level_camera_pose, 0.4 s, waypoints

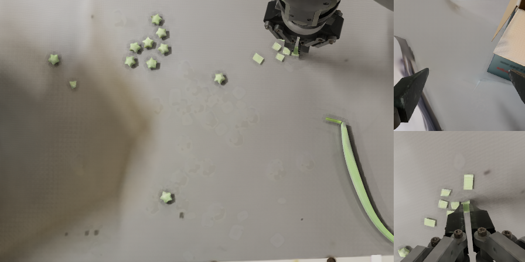R 70 838 298, 0 100 0, 96 0 -27, 9. L -774 602 163, 41 59 70, 87 -1 -50, 88. Camera 857, -8 97 22, 100 8 0
R517710324500600500596500473009 L307651291541559570587499450088

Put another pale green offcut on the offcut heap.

R519711325500600500596500473024
